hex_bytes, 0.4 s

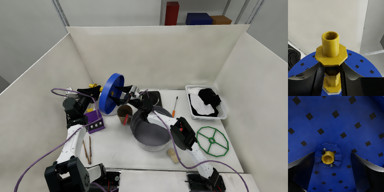R -186 502 468, -79 -58 20, 36 -17 92, 68. L -288 494 494, 19 -11 98, 17 -98 -14, 24. Camera 873, -2 76 65, 100 2 0

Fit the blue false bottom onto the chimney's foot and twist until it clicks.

85E80C7007FB8028093468037FE8028138087EFFFF
